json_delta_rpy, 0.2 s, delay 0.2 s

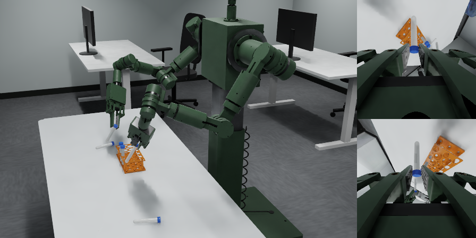R 605 -85 163, 21 71 -67, -85 -21 -48, 20. L 558 182 164, -3 -74 -67, 73 -47 50, 20. Base. Camera 900 1807 883, -29 -89 -34, -95 31 0

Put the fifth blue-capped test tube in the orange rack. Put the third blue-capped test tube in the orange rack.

{"right": {"position": {"x": -4.7, "y": 10.5, "z": 1.6}, "rotation": {"roll": 3.0, "pitch": 11.3, "yaw": -4.7}, "grip": 0.13}, "left": {"position": {"x": 12.9, "y": -31.1, "z": 2.6}, "rotation": {"roll": -0.8, "pitch": 11.7, "yaw": 12.7}, "grip": 0.16}}
